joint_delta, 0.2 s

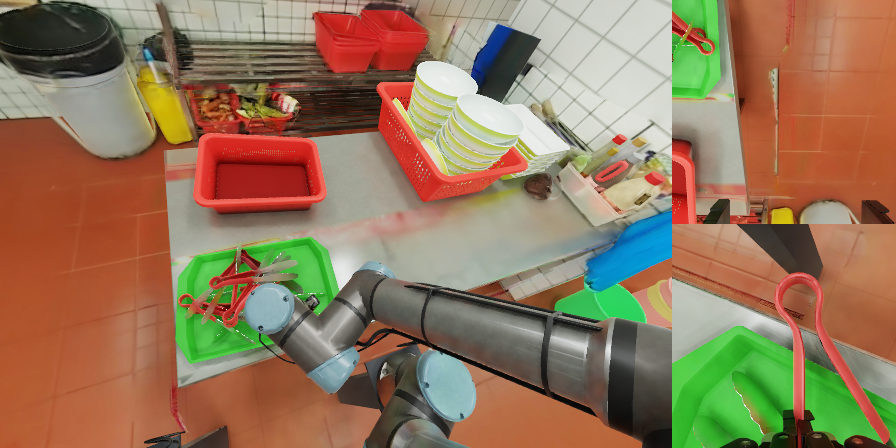R joints 122 -96 143 -134 -106 10, 231 -85 52, 10 -25 -96, -36 89 -27, 5. L joints 73 -126 111 -102 -82 -16, 373 362 435, 47 0 -88, -1 100 -1, 87. Camera 82 0 776, 47 -31 -83, -32 -93 17

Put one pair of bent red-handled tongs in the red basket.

R493453521523500492496
